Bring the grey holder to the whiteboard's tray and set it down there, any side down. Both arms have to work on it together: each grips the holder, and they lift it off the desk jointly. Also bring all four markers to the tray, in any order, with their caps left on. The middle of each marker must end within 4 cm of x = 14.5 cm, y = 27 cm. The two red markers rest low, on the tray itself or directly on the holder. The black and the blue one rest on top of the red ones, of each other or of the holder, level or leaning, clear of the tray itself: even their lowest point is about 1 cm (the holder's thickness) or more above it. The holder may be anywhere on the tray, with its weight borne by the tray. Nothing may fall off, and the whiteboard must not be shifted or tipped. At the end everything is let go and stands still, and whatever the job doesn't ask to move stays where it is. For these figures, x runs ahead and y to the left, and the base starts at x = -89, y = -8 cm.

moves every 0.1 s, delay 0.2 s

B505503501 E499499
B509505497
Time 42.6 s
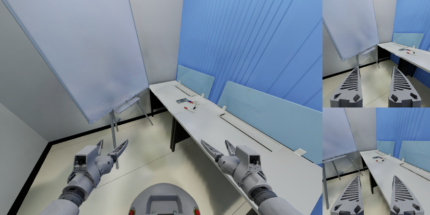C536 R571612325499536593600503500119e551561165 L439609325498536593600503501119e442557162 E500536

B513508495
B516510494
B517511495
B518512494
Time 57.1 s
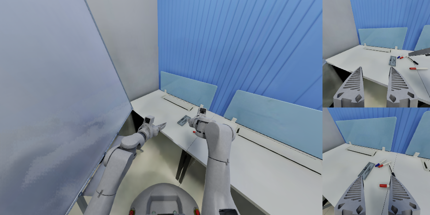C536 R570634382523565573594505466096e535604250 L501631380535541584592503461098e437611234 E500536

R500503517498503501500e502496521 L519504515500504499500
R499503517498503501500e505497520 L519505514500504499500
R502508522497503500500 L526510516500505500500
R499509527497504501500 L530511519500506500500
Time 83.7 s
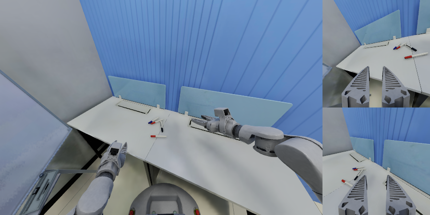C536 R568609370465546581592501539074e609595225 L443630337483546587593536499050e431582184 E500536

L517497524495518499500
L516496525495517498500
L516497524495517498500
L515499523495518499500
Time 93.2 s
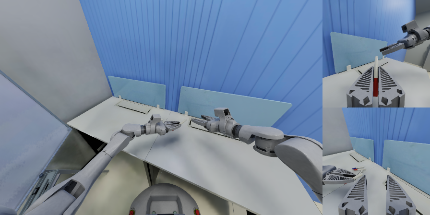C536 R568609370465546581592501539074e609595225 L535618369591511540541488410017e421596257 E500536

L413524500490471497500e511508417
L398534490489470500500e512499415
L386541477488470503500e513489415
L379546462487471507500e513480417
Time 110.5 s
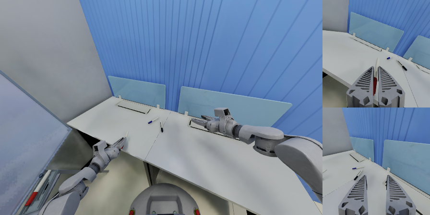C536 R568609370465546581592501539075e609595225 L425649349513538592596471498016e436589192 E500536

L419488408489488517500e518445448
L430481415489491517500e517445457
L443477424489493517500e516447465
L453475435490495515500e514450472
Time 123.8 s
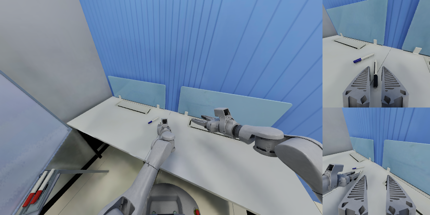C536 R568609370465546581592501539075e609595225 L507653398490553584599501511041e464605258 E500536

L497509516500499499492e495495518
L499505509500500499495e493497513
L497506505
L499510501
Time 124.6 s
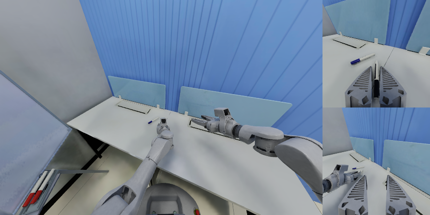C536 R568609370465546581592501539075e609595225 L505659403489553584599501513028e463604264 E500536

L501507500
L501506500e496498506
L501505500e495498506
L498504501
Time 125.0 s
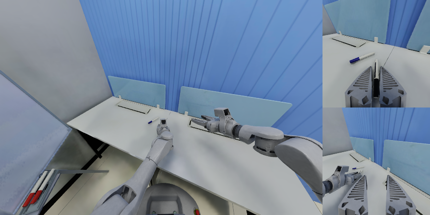C536 R568609370465546581592501539075e609595225 L507661403490553584599500512028e462603265 E500536

L499503500499499500495
L500502499499500500495
L501502499499500499492
L501502498499500499492
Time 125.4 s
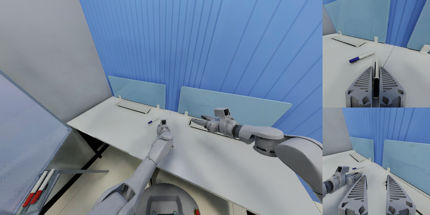C536 R568609370465546581592501539075e609595225 L506661404488553584599501513023e462603266 E500536

L501502499499500500492
L501501499500500500493
L500501499500500500495
L500501499500500500495
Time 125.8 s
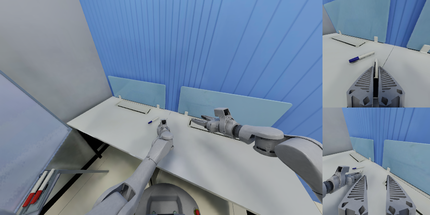C536 R568609370465546581592501539075e609595225 L506661404489553584599501513016e462603266 E500536

L500501500500500500506
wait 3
L500490500
L500480500
L500466500
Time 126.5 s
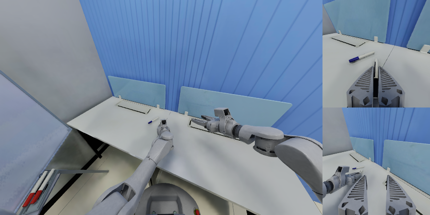C536 R568609370465546581592501539075e609595225 L506661403489553584599501513016e462603266 E500536

L499460500
L499473501
L499490500
L498498500
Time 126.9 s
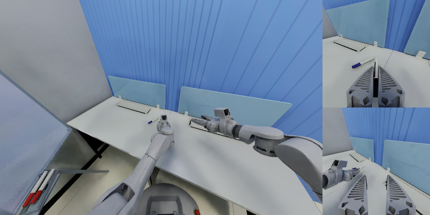C536 R568609370465546581592501539075e609595225 L506648403489553584599501512016e462603265 E500536

L498499500
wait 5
L486497495
L472493491500499501500
L466493488499499502500
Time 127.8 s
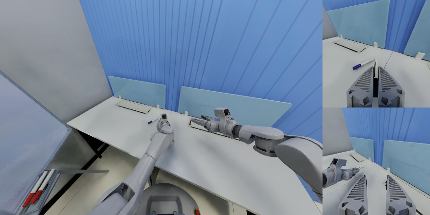C536 R568609370465546581592501539075e609595225 L504647403489553584599501513016e461604264 E500536

L478497491
L478497491500500502500
L472495489e492505481
L467494487500500502500e491505478
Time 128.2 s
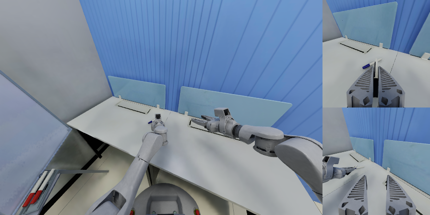C536 R568609370465546581592501539075e609595225 L493645399487553584599503514016e455606259 E500536

L478496490
L477496491500499502500
L470493490500499502500
L467493488499500502500
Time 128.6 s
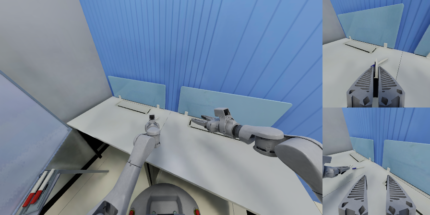C536 R568609370465546581592501539075e609595225 L482642395485553583599505515016e451607252 E500536

L479496491
L479496491500500502500
L473494489
L468493488500499502500
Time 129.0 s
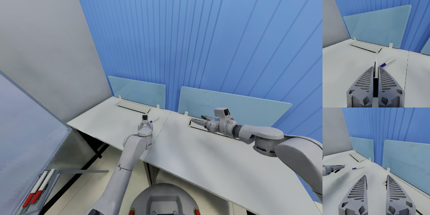C536 R568609370465546581592501539075e609595225 L471640391483553583599507516016e446607248 E500536

L480496491e493500489
L480497491499500501500
L471494489499500502500
L468493487500500503500
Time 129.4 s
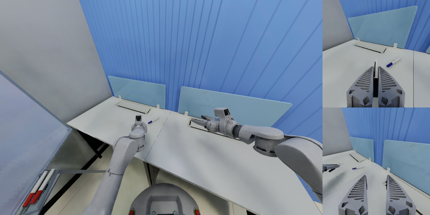C536 R563614366465546582592501539075e603600221 L455643384481553582598509516016e435612239 E500536

L481496490
L480497489
L474495486499500501500
L469495484499499502500
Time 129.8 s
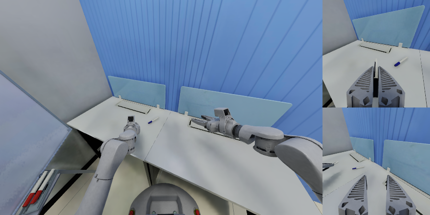C536 R563614366465546582592501539075e603600221 L443640379480553582598511517016e430611234 E500536

L482497489
L482498487500500502500
L476496483
L471496481499500502500
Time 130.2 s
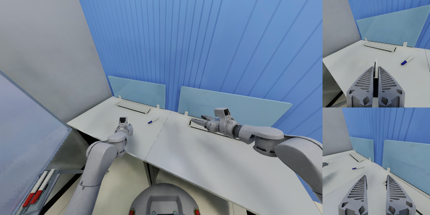C536 R563614366465546582592501539075e603600221 L433638374477553582597514518016e425609228 E500536

L482498487
L484498486500500501500
L478497481500500502500
L473496478
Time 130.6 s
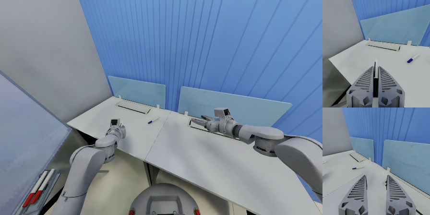C536 R563614366465546582592501539075e603600221 L424637368475553581597516519016e421606221 E500536

L484498485
L485498484500500501500
L480497480500499502500e487484477
L476497476e486481472
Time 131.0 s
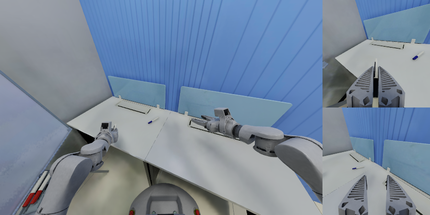C536 R563614366465546582592501539075e603600221 L413635360474553581596518520016e416601211 E500536

L484498484
L487500482499500501500
L482498477500500502500
L478498474
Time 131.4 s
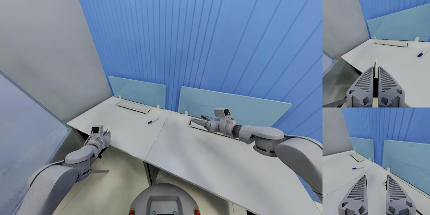C536 R563614366465546582592501539075e603600221 L404634352471553580596521521016e413595202 E500536

L486500481499500501500
L487500480499500502500
L484499475
L480500470500499502500
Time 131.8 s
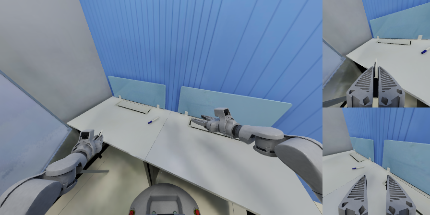C536 R563614366465546582592501539075e603600221 L397633343470552580595523521016e412588191 E500536

L486501479
L487501479
L483499474500500502500
L480501468499499503500
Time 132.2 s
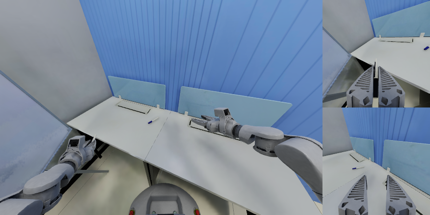C536 R563614366465546582592501539075e603600221 L391633334468552579595524522016e413580182 E500536

L487501477
L488500477
L485499473500500502500
L481502467500499503500
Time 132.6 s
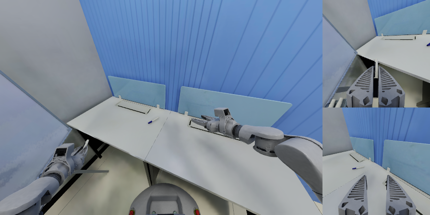C536 R563614366465546582592501539075e603600221 L385633324467552579594526523016e416571173 E500536

L486503476
L485503476499499502500
L483501472
L480502466499499502500
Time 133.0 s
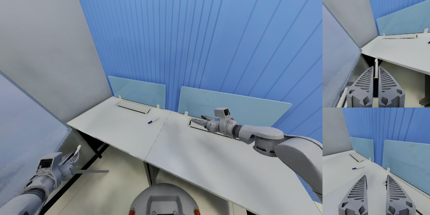C536 R563614366465546582592501539075e603600221 L379633313465550579593528524016e421561165 E500536

L486502475
L486502476499499502500
L483501472
L481502468499499503500
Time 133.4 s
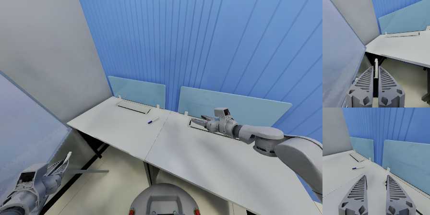C536 R563614366465546582592501539075e603600221 L373633304463550578592530525016e425554161 E500536

L486502476
L489501480
L489501482
L490502483500500502500
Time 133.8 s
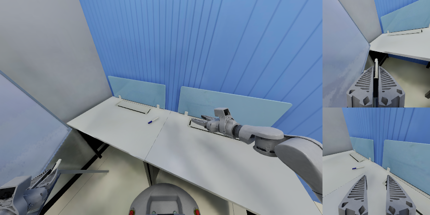C536 R563614366465546582592501539075e603600221 L367633293461550577591532525016e429547158 E500536

L492501486
L494501488
L496501491
L496500493
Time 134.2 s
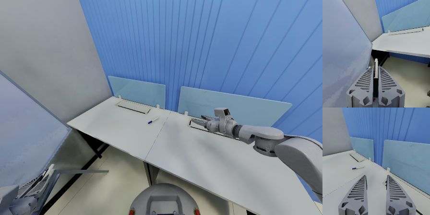C536 R563614366465546582592501539075e603600221 L364634287460549577591534526016e431545157 E500536

L496500494
L497501493500499501500
L497501493
L497500494
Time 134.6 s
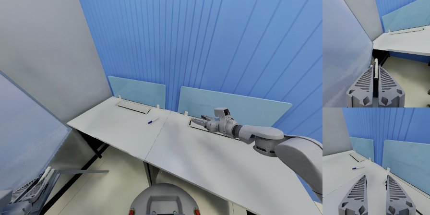C536 R563614366465546582592501539075e603600221 L362633285459549577590534526016e432544156 E500536

L498501496
L500501499
hold
hold
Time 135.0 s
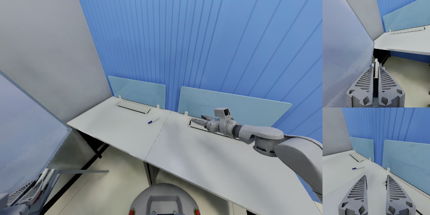C536 R563614366465546582592501539075e603600221 L361634283459549577590534527016e433544156 E500536

hold
L494501503
L488502506
L487504508
L490506506
L493505504
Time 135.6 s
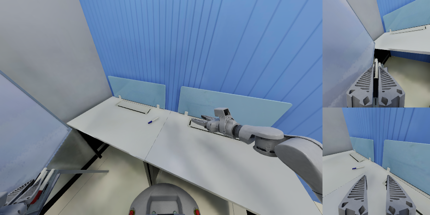C536 R563614366465546582592501539075e603600221 L358634285459549577590535526016e431545157 E500536

L496506502
L498507501
L498508501
L499507501
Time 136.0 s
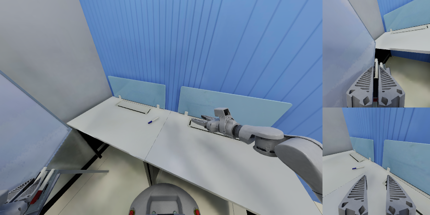C536 R563614366465546582592501539075e603600221 L355636286458549577590535526016e429547158 E500536

L500505501
L501505501
L501504501
L500502501
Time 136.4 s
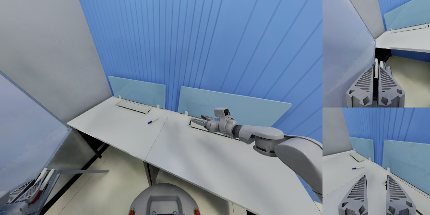C536 R563614366465546582592501539075e603600221 L355639285458549577590535527016e428549158 E500536

L501501501500499500514
L501501501500499500506
hold
hold
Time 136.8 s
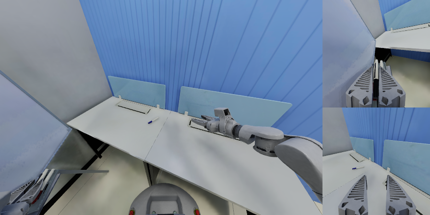C536 R563614366465546582592501539075e603600221 L355639285458549576590535527025e428550159 E500536

hold
hold
hold
hold
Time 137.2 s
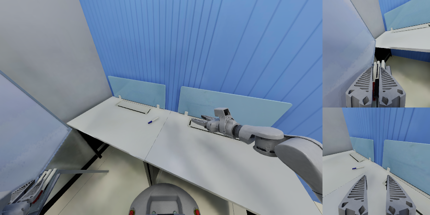C536 R563614366465546582592501539075e603600221 L355639286458549576590535527022e429549158 E500536

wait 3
L504492497
L508484493
L510485488500500500515
L510490487500500499515
L510492489500500499508
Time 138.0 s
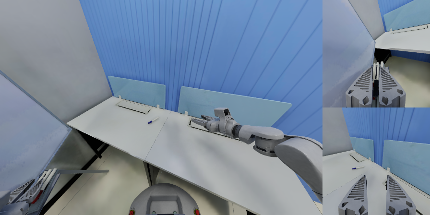C536 R563614366465546582592501539075e603600221 L357635284458549576590535527028e431546157 E500536

L509493492
L508494494
L506495496
L507494495501500500515
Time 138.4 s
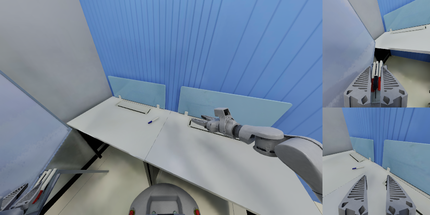C536 R563614366465546582592501539075e603600221 L361633280458549576590535527035e435541155 E500536

L509491493501500500515
L505493495500501500508
L502497498
hold
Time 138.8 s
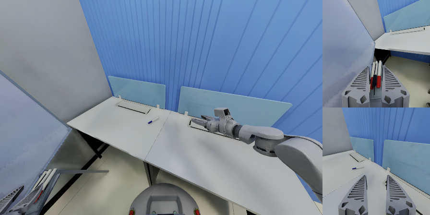C536 R563614366465546582592501539075e603600221 L363631278458549576590535528049e437539155 E500536

hold
hold
hold
hold
hold
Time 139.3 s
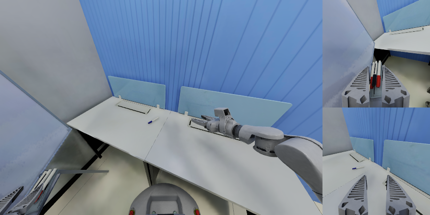C536 R563614366465546582592501539075e603600221 L363630278458549576590535527050e437539155 E500536

hold
L501502502e500503500
L506507507502500497500e498509501
L513515515504500494500e496518503
L520523524505500491500e493527505
L528527534506501489500e490536508
L537531543507502487500e489543512
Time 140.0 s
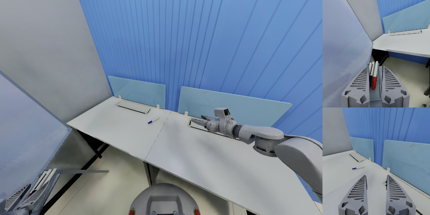C536 R563614366465546582592501539075e603600221 L368635284462548579592527528050e436545156 E500536

L546533553508504485500e487549517
L556532563509506483500e485554524
L566528571509507482500e484557531
L576522578509509482500e484558538
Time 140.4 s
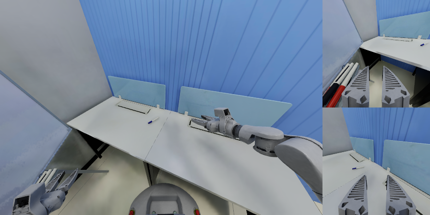C536 R563614366465546582592501539075e603600221 L384646300474546585596507525050e432560161 E500536

L585515583509512483500e483558547
L593508585509515484500e483556555
L599499584508517485500e483552562
L603492580507519487500e483545569
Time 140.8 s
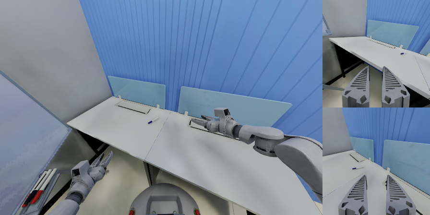C536 R563614366465546582592501539075e603600221 L422656335503538593597476507050e424584180 E500536

L604486574506520490500e483538574
L601483565505521494500e484530578
L595481556505522497500e485521580
L586483548504521500500e485511582
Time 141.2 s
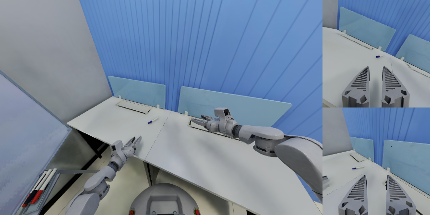C536 R563614366465546582592501539075e603600221 L467653364534528590589461478050e418599208 E500536

L574487541503520503500e486502581
L559492536502519507500e487493579
L543497534502517510500e487486575
L527501533501515511500e488479570
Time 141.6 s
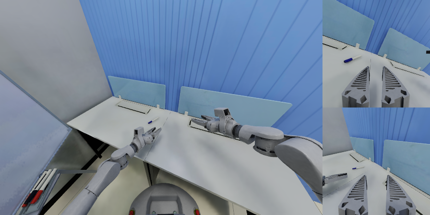C536 R563614366465546582592501539075e603600221 L500650378559526576579463451050e413602238 E500536

L510504533501512513500e488473564
L495505534501509514500e489468557
L481505536501507515500e489466551
L469504538500504515500e490464544
